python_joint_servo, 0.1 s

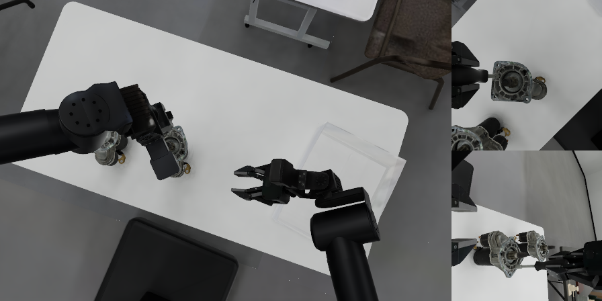R joints -69 -51 80 -84 -52 10 73, 452 -121 285, -26 82 -50, 96 21 -17, 34. L joints -116 27 -127 -92 26 8 -64, 504 102 299, 5 -2 -100, -72 69 -5, 23. Camera 430 -98 1156, 9 4 -99, 36 -93 0
right.servo_j([-1.212, -0.895, 1.393, -1.473, -0.909, 0.173, 1.272])
right.gripper.move(0.034)
left.servo_j([-2.030, 0.474, -2.214, -1.602, 0.449, 0.144, -1.111])
left.gripper.move(0.023)

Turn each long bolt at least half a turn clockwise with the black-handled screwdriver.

right.gripper.move(0.035)
left.servo_j([-2.030, 0.474, -2.214, -1.604, 0.449, 0.145, -1.111])
left.gripper.move(0.000)
